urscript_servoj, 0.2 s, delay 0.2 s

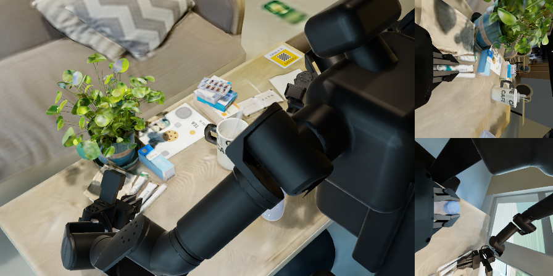R joints -31 -59 66 -133 -25 17 47, 178 5 205, -34 80 -50, 92 40 0, 33. L joints -26 47 -53 -53 32 -24 -52, 439 260 27, 29 -80 -53, -94 -34 -1, 14. Camera -334 710 1164, 51 -47 -71, -68 -73 0
servoj([-0.5363, -1.0229, 1.1557, -2.3205, -0.4316, 0.2944, 0.8124]) # right
rq_move(176) # right
servoj([-0.4603, 0.8116, -0.9228, -0.9227, 0.5534, -0.4178, -0.9051]) # left
rq_move(222) # left

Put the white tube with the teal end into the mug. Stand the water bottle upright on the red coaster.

servoj([-0.5500, -1.0377, 1.1399, -2.3462, -0.4601, 0.3142, 0.8152]) # right
rq_move(208) # right
servoj([-0.4410, 0.8914, -0.9181, -1.0543, 0.5822, -0.3593, -0.8823]) # left
rq_move(255) # left
